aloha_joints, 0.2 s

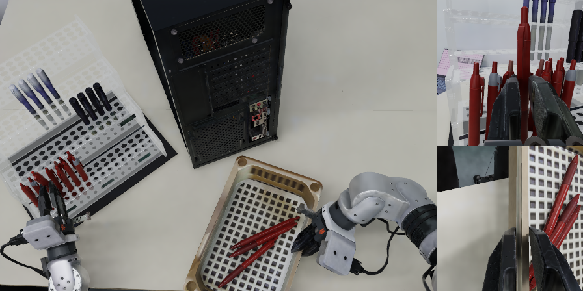R joints -69 -59 75 20 15 -63 63, 213 -76 76, -33 56 -76, 29 82 49, 9. L joints 0 64 -32 19 -66 -59 19, 300 380 132, 92 33 23, 33 -94 3, 9. Camera 20 3 868, 45 8 -89, 5 -100 -7
[0.003, 1.109, -0.557, 0.328, -1.151, -1.023, 0.331, 0.11, -1.204, -1.028, 1.317, 0.354, 0.253, -1.106, 1.105, 0.11]

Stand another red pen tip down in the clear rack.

[-0.012, 1.096, -0.569, 0.347, -1.149, -1.000, 0.325, 0.00, -1.204, -1.028, 1.317, 0.354, 0.253, -1.106, 1.105, 0.00]
